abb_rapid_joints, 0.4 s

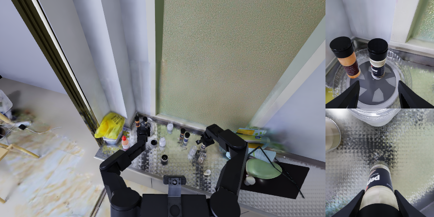R joints -79 31 111 -51 -2 63 -11, 519 -306 65, -3 6 -100, 92 40 -1, 37. L joints 46 -27 -65 75 61 42 -12, 638 186 130, 92 -1 -40, 0 -100 1, 50. Camera -110 68 1275, 64 -2 -77, 0 -100 3
T_ROB_R: MoveAbsJ [-78.8,30.6,111.4,-51.1,-1.8,63.1,-10.6], vmax, fine, tool0;
T_ROB_R: g_MoveTo 37.3;
T_ROB_L: MoveAbsJ [46.3,-26.6,-65.3,74.5,60.7,41.7,-12.3], vmax, fine, tool0;
T_ROB_L: g_MoveTo 50.4;

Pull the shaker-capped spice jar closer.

T_ROB_R: MoveAbsJ [-85.4,36.6,104.7,-62.1,-29.4,71.8,19.4], vmax, fine, tool0;
T_ROB_R: g_MoveTo 24.2;
T_ROB_L: g_MoveTo 51.5;
